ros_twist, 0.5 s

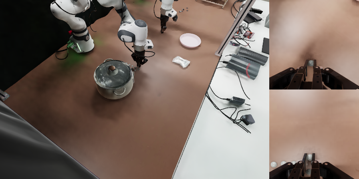R 492 -468 22, 0 0 -100, 100 -4 0, 15. L 467 -2 27, 0 1 -100, 59 -81 0, 15. Camera 857 -1143 855, -28 47 -84, 85 52 0

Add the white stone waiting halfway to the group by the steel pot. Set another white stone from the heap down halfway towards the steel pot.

right_twist: {linear: {x: -0.001, y: 0.000, z: -0.010}, angular: {x: 0.00, y: 0.00, z: 0.00}}
right_gripper: {position: 0.000}
left_twist: {linear: {x: 0.000, y: 0.000, z: -0.017}, angular: {x: 0.00, y: 0.00, z: 0.00}}
left_gripper: {position: 0.000}
